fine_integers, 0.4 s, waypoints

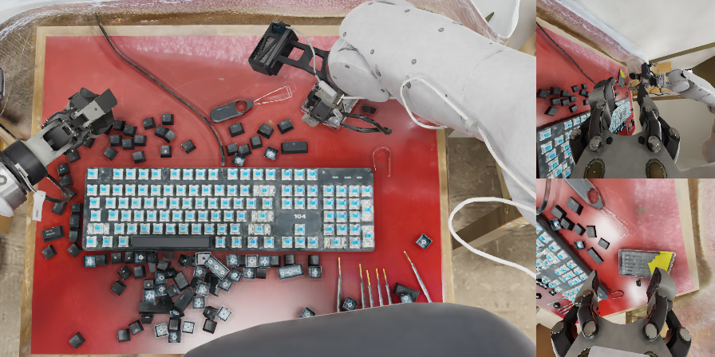R 520 -99 72, 14 18 -97, 81 -59 1, 85. L 503 201 178, 62 -76 -20, -17 -38 91, 35. Camera 190 18 1005, 22 -2 -97, -11 -99 0
51951,-9866,7187,-27011,-13786,-3180,8455,50324,20102,17829,18201,2792,7678,3486

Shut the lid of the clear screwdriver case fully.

51669,-8537,9651,-27699,-14671,-4023,8468,50322,20097,17827,18200,2789,7672,3558
